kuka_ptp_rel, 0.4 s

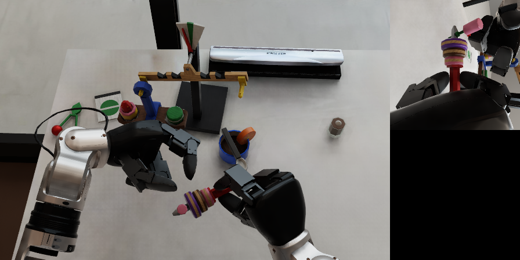R joints -11 -40 53 2 -38 -1 -67, 256 -49 79, 52 74 -43, 39 24 89, 14, tips -12 67 124, -12 90 121, -48 37 56. L joints -32 16 -7 9 -1 29 -66, 242 10 148, -73 -64 22, 61 -76 -22, 22, tips 22 70 121, 25 99 126, 51 42 48. Camera -3 -26 708, 50 2 -87, -2 -100 -4

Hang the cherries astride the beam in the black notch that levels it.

R: PTP_REL {A1 -3.40, A2 -3.28, A3 1.65, A4 0.40, A5 -11.02, A6 1.54, A7 -1.62}
R: GRIP(0.0)
L: PTP_REL {A1 -1.04, A2 7.80, A3 -3.44, A4 -10.11, A5 7.31, A6 7.60, A7 1.22}
L: GRIP(28.9)
